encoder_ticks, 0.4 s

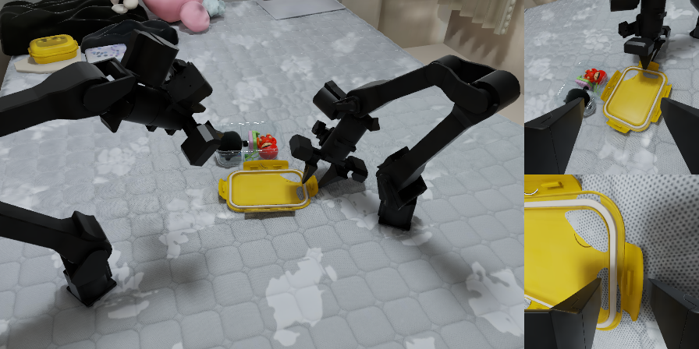R joints -30 63 23 -34 -21 38, 152 -181 25, 11 43 -89, -21 -87 -45, 36. L joints -18 48 51 -39 -11 16, 113 55 252, 42 -71 -57, -91 -27 -33, 64. Camera -574 164 680, 75 -23 -62, -29 -96 0
1701,2762,2313,1658,1806,2485,36,1839,2590,2633,1606,1921,2227,64

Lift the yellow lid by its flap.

1698,2769,2317,1654,1804,2483,0,1839,2590,2633,1606,1921,2227,44
